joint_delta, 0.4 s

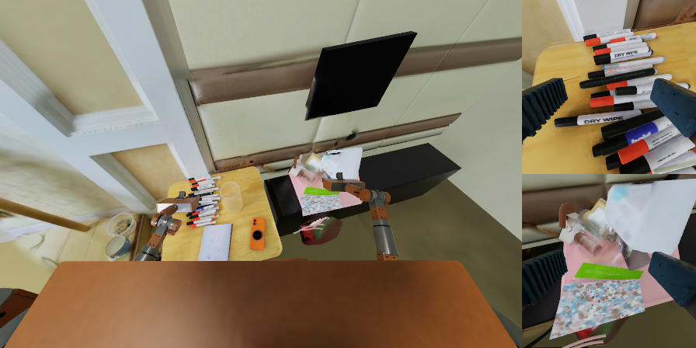R joints 110 -79 -85 -78 15 52 -7, 597 -395 143, 73 -1 -68, -2 -100 0, 88. L joints -81 -88 103 -99 14 45 -20, 521 383 84, 72 0 -69, 1 -100 1, 88. Torso joints 31. Base. Camera 59 2 888, 62 -1 -79, 0 -100 1

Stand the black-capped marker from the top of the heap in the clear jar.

R500500500499500503500500 L500500500498500500500500 T495 B500500500
